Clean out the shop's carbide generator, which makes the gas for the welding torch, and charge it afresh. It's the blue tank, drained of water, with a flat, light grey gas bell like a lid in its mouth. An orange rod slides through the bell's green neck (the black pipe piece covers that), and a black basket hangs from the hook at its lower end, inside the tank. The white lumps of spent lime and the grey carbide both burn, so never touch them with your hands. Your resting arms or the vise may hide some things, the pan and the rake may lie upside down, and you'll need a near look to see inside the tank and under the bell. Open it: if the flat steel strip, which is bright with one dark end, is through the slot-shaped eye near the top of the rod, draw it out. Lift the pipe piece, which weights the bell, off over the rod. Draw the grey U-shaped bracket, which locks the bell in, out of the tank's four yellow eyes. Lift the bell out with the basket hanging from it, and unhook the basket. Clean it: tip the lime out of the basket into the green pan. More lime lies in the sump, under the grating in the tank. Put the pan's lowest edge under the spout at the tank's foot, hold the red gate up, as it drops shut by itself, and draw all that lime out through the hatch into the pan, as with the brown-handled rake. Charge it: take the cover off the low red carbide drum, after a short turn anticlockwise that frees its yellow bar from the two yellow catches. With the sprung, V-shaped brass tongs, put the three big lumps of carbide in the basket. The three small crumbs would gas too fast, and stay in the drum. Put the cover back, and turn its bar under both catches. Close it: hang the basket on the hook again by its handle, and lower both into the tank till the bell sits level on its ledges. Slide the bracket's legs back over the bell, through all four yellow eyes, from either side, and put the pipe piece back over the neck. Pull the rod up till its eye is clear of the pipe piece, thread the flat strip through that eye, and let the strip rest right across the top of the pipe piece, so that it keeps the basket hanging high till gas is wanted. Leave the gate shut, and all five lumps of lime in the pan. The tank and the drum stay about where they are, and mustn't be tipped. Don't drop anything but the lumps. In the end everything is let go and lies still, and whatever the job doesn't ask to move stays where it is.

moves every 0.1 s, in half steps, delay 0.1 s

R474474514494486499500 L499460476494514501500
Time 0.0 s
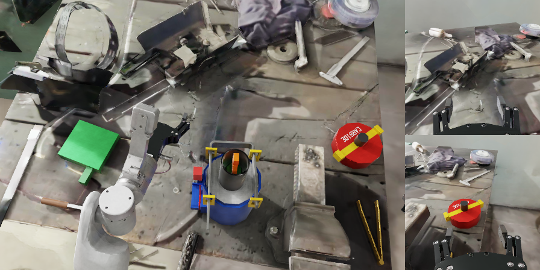C562 R613679308490526596599498511071e588708190 L481678355527525593596502472071e447706232

R447448525485474496500 L500420452490528503500
R438426533487468492500 L493392445497532504500
R438422535487468492500 L496404442495534505500
R445432530487472494500 L504432441497532504500
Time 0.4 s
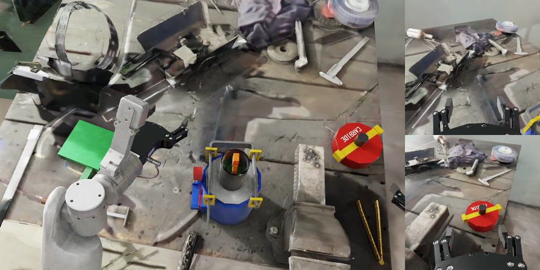C562 R602671313473536589596499529071e602702199 L483664345545531584588499453071e436700238

R451438525491472493500 L509456434495532509500e375420499
R466458517493480495500 L504474455497520506500e420442493
R473470512491484493500e589414504 L512492458499520504500
R465478509488480489500e565420521 L527500446501526504500
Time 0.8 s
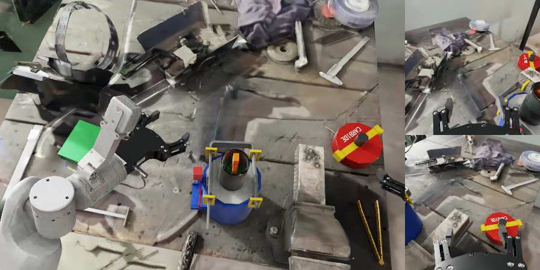C562 R591661317457542580588500547071e621689208 L486656333561535572577499436071e416687239

R471474510495482493500 L524506452499522504500
R469474506497480494500 L526510452498522502500e448454471
R456480502495476495500 L531510443498528502500e443444465
R464482501495480495500 L525520448497524506500
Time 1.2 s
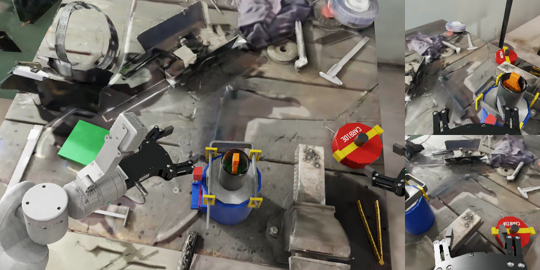C562 R583658318447549570580500560071e629676212 L492656323573535559563500423071e407680234

R464484499497478496500e522448517 L527516448498524502500
R457488498497474496500e522446517 L534514441498526502500e471462478
R467492498497480494500 L528514450498522502500e472460484
R463490495497478494500 L513510474500512502500
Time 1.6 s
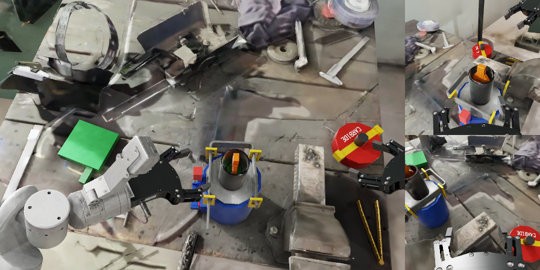C562 R575657317438552558569500573071e633667216 L499659311582537545548500412071e401673230

R461494493499476494500 L501506494
R465492497499480496500
R480492499500490498500
R482494498500490498500e509472505 Le492484499
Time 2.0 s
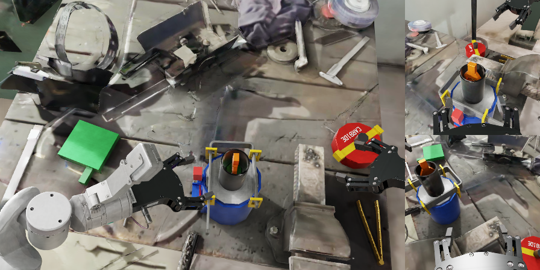C562 R567656316432555548557500582071e634662221 L500660309583537542545500411071e399671229

R481498496500488498500e509466505 Le490480497
R490496499499492496500 L500504500
R488494498500492498500
R486496498500492498500
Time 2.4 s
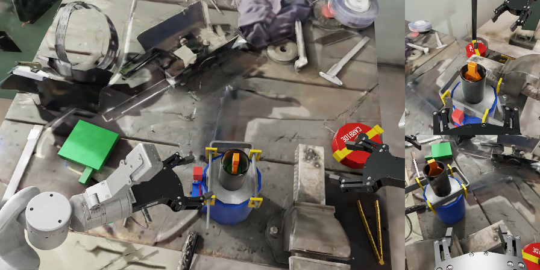C562 R564656315429557542551500586071e635658222 L500660309583537542545500411071e398669228

R486498498500492498500
R486496498500492500500e505476505
R486496500500492500500e506472503
R500496502 Le494488499
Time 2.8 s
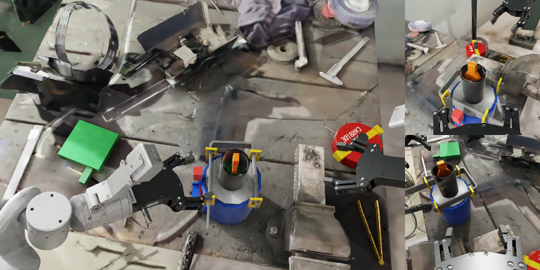C562 R560656315427557537546501589071e634656224 L500660309583537542545500411071e398669228

R500494502 Le494488499
R500498500
hold
hold
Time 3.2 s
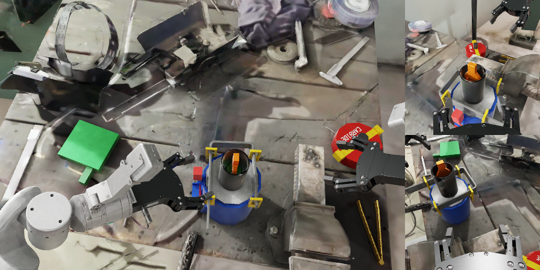C562 R561656315427557537546500589071e635654224 L500660309583537542545500411071e397668229

L522518511
L544534524
L541528523
L539516519
L537512521
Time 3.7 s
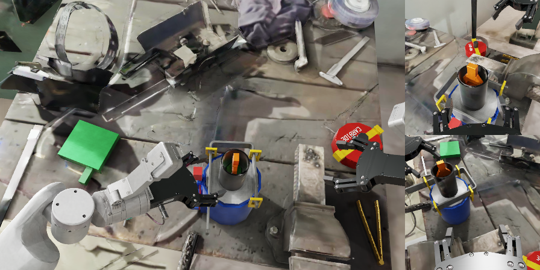C562 R561656315427557537545500589071e635654224 L507666313583538542545500411071e401671234

L528508514
L524502513
L522502513
L522500511
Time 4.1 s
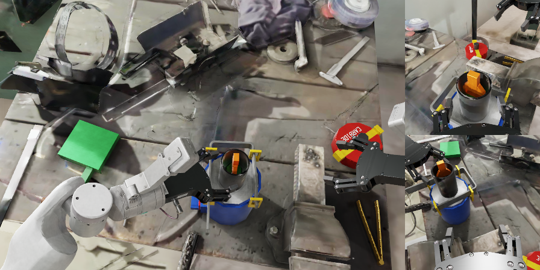C562 R561656315427557537545500589071e635654224 L512668316583537542545500411071e405674239

L513500506
L511500507
L511500509
L513500508
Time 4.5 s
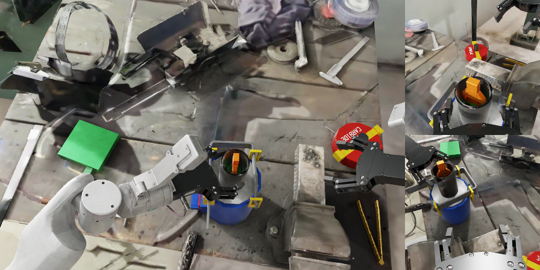C562 R560656315427557537545500589071e635654224 L515668317583537542545500411071e407676242

L513500508e506494515
L513500508e504494516
L507498507
L503498504
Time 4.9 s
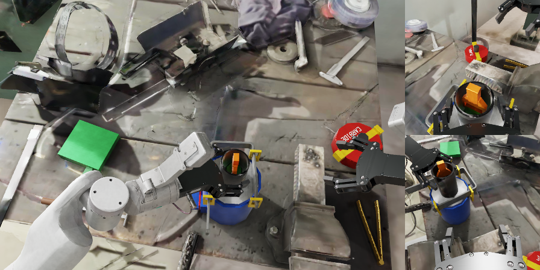C562 R560656315427557537545500589071e635654224 L518668318583537542545500411071e408676244

hold
L500498502500500500460
L500498502500500500460
L500498502500500500460
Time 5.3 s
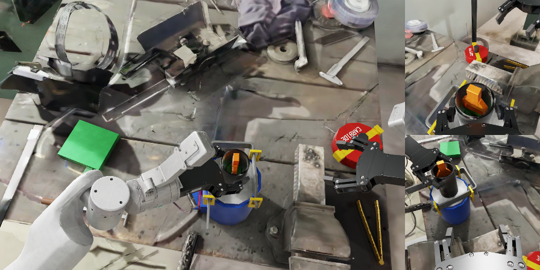C562 R560656315427557537545500589071e635654224 L518668319583537542545500411057e408676244

L500500502500500500460
L500500502500500500460
L500498500500500500460
hold
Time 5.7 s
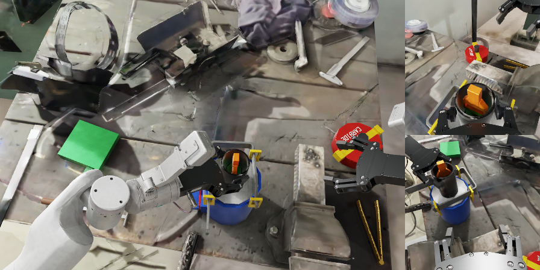C562 R560656315427557537545500589071e635654224 L518668319583537542545500411055e409676245

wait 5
L500474500
L500448500
L503422504
L503414504
L501396504e509458549
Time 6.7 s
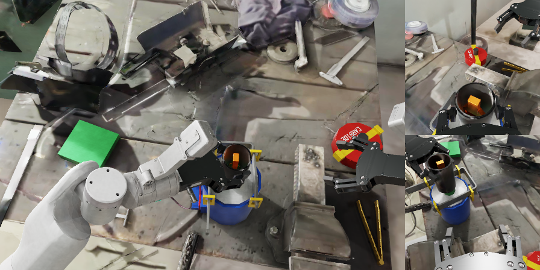C562 R560656315427557537545500589071e635654224 L518660318582539541545499411055e411674250

L501380504e512444557
L496376513506496499490
L494378517504494499490
L485428538504488497490e495444525
